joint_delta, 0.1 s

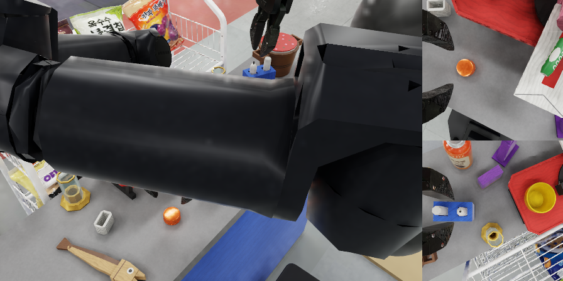R joints -45 -67 47 -110 -2 63 74, 445 -360 168, 9 19 -98, 89 -46 0, 36. L joints -98 28 -119 -104 108 62 20, 349 111 78, 0 0 -100, -93 -37 0, 60. Camera -13 426 726, 44 -55 -71, -78 -62 0

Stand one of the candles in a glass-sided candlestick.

R505510502509502495491499 L500500500500500500500501
